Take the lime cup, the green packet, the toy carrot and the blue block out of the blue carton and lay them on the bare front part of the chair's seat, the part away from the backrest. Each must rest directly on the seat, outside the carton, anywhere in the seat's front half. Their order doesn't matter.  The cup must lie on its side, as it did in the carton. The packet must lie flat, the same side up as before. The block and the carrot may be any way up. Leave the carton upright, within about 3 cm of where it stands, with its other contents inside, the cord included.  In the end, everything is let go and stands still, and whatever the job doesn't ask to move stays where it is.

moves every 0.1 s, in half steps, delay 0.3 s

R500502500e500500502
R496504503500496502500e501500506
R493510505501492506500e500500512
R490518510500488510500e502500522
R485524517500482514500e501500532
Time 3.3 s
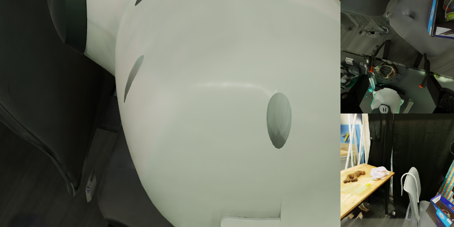C566 R489680344490597476593518533089e502567250

R479532522501478518500e501500542
R476538528502476522500e500502551
R475544533504472524500e498504559
R478548536504470524500e495506566
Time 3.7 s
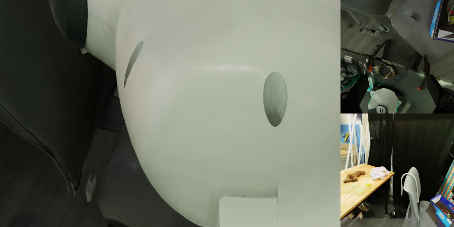C566 R488683345489596475590520539089e502567252

R478552540506466523500e492508572
R481558544506464523500e487510579
R484562547508462523500e482514584
R490568550510460523500e476518587
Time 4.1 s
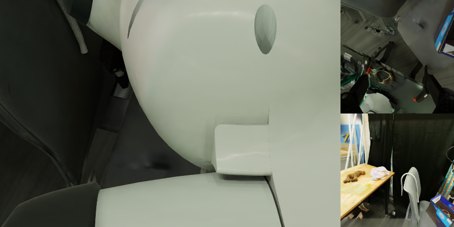C566 R485690347483595474581529552089e502567259

R495572554512458520500e473520590
R503576554513458518500e466524589
R511578555515458516500e462528588
R517578554516456513500e454532585
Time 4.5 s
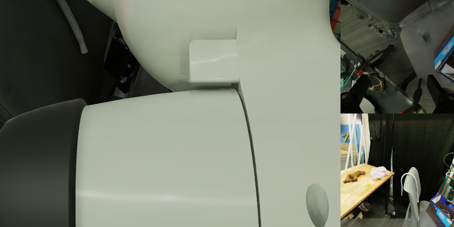C566 R483699351478594474565534568089e500568269

R525578555520454509500e447534580
R534578557521454505500e442538577
R542574558522452500500e437540573
R550570558522452496500e434544568
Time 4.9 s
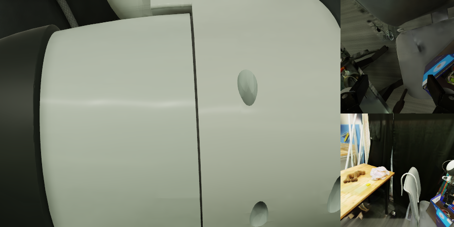C566 R484711356476594475546533582089e495572280

R557564559521450494500e431546562
R561558561523450490500e428548557
R565550562522450488500e427550551
R569542561522450484500e428550545
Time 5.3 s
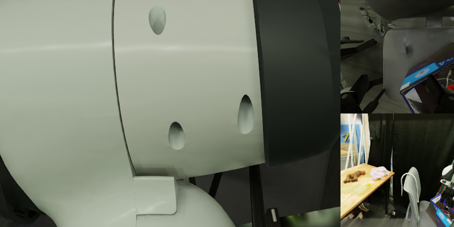C566 R490722362480596480524525594089e488577289

R571534561521450482500e427550539
R572524563519450481500e430550532
R569516561519452479500e432548528
R565506562517454479500e435548523
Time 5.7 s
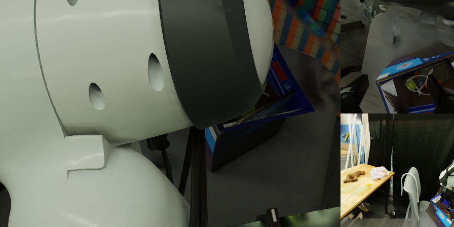C566 R500729368490599486501514599089e479582296

R561500559517458479500e438544519
R554494556515462479500e443542514
R549490550513466482500e449538511
R542488546511470482500e455534508
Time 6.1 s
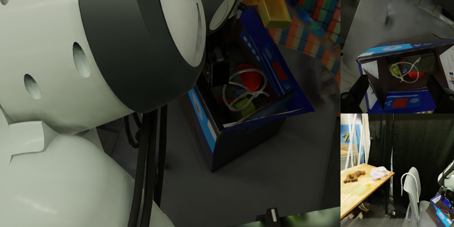C566 R508732374500600493481507598089e471587299

R536488543509474484500e461530507
R526488536508480488500e468526505
R519490529507486491500e476520504
R512492522505492495500e484514503
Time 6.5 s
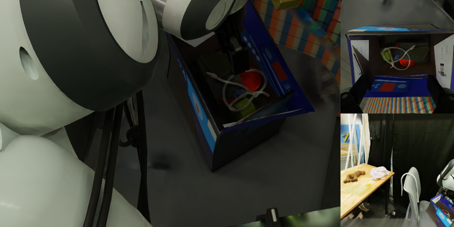C566 R516731380511599500463504593089e464592300

R507492517504494497500
R505492515
R503492516
R502492514
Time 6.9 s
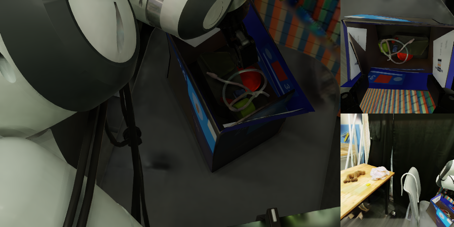C566 R519731382515599502457505590089e462594301

R500494512
R501498506
hold
hold
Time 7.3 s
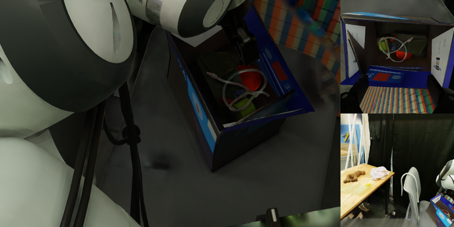C566 R519730384516599503456504590089e461595301

hold
hold
hold
hold
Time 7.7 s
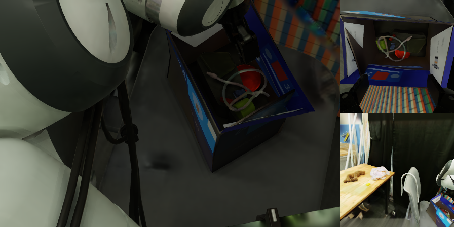C566 R519730384516599504455503589089e461595301

R504514499501502496500e501506506
R514548500508502485500e499522520
R518578497514502473500e500536535
R516588489514504473500e500540538
R512566486509504482500e503530530
R509536490504504489500
R506510499
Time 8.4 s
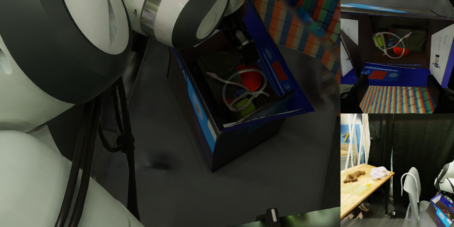C566 R520733386521597508455502589089e460597302

hold
R499496504
R498496502
R496498501
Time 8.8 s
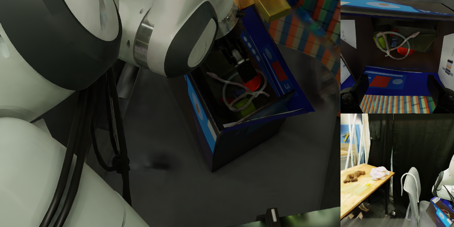C566 R522742383530595510456504590089e458603306

R494498499
R492498499
R494498499
R495498497
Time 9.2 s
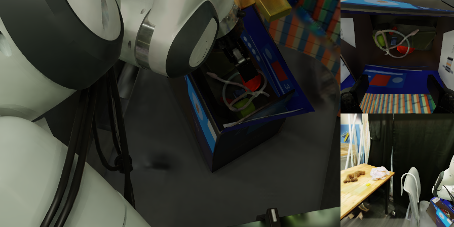C566 R523741384530595511457503590089e459602306

R497498496
R499500496
R501500494
R501502494
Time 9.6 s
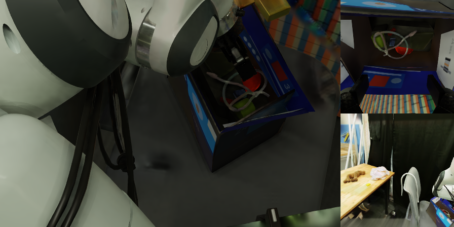C566 R522741384529595511457503590089e460602306

R508528501501498496463
R514556508503498491463
R520580513504498489460
R531596517504500485460
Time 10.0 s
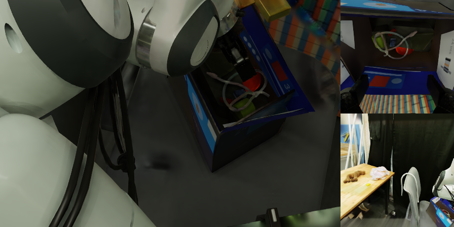C566 R522741384529595511457502590088e460602307

R539604524504502485460
R543608529504502487460
R548606532504502489460e517606566
R550606532503502493466
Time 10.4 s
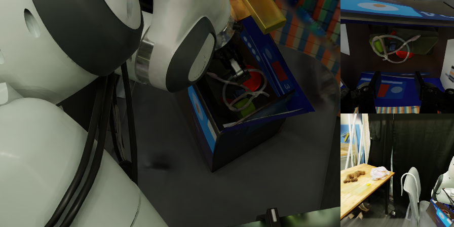C566 R522748384531594513456502590055e462605310

R550598530501502496476
R547590528501502496487
R536568522
R529562517
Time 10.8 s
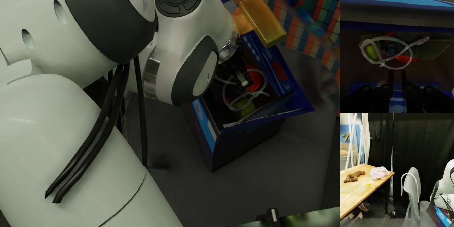C566 R527762386535593514457502590009e464617319

R523560514
R520552511
R518542509
R517534505
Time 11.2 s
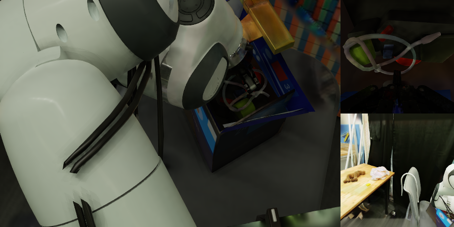C566 R531769388535592514458502591000e468623323

R510528498e506524509
R505524491
R501524484
R502520475
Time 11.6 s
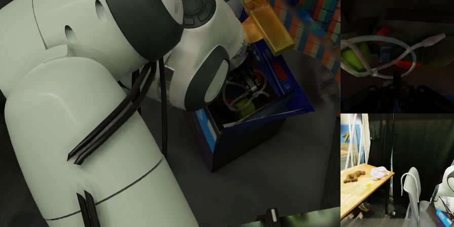C566 R532772389535592515458501591000e470626325

R502518475
R500516476
R500512478
R499510480
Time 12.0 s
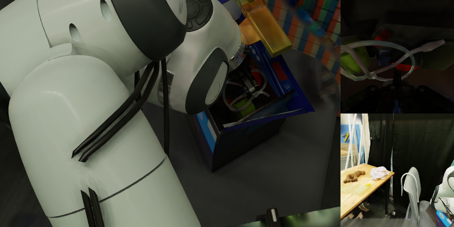C566 R531773389535592516457501590000e470626325

R496508478
R497508480
R499508480
R499508482
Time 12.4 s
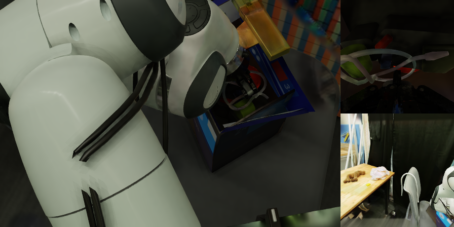C566 R531774388536592516457501590000e470626325

R501508482
R501508482
R501508482
R501506484
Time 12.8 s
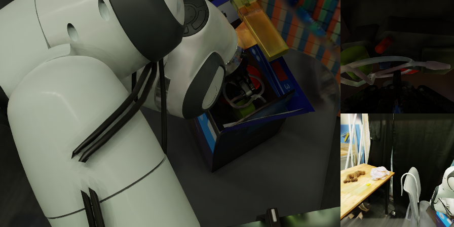C566 R530774388536592516457501590000e470626325

R502506488
R505504493
R506504497
R506502501
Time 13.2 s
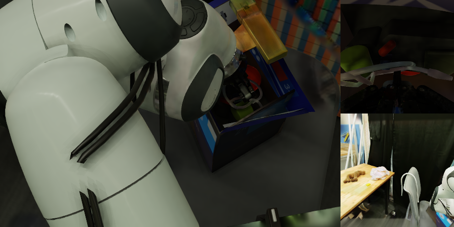C566 R529774386536592515457502590000e469626325

R507504503
R505504503
R505504503
R503504504
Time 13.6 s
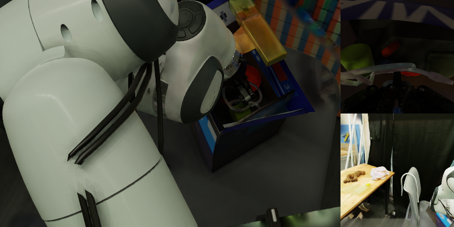C566 R530774385536592515457503590000e468626324

R501502504
R499502506
R497502507
R499502504
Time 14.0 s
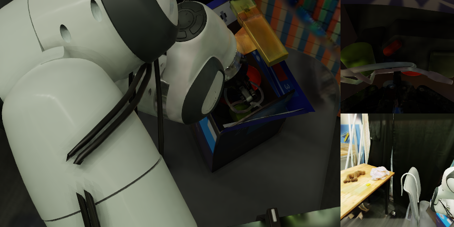C566 R530775385537592514457503590000e468627324

hold
hold
hold
hold
